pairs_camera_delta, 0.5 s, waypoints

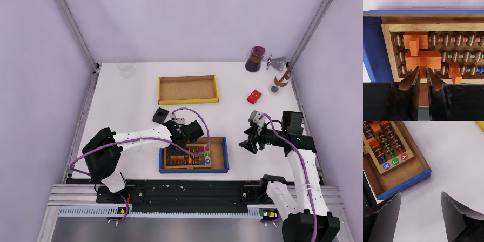R 251 68 869, -76 -12 63, 48 -76 43, 58. L -19 140 958, -2 15 99, 100 -1 2, 10. Camera 966, -2 -49 -87

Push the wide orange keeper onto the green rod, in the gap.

R: position x=+0 y=+0 z=+0 rotation rx=-0.1 ry=+0.0 rz=+0.1 grip=+1 | L: position x=+1 y=+0 z=+2 rotation rx=+0.0 ry=+0.2 rz=-0.1 grip=-10
